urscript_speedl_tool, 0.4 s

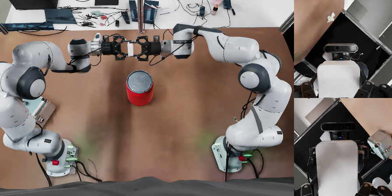R -83 874 682, -100 0 -5, 4 77 -64, 69. L -84 900 713, 100 0 5, -3 -77 64, 74. Camera 1245, 1 92 40, 100 -1 0

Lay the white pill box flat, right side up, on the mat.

speedl(in_tool([0.001, 0.000, -0.022, 0.01, 0.02, 0.00]), a=5) # right
rq_move(0) # right
speedl(in_tool([-0.001, -0.001, -0.002, 0.00, 0.00, 0.00]), a=5) # left
rq_move(157) # left
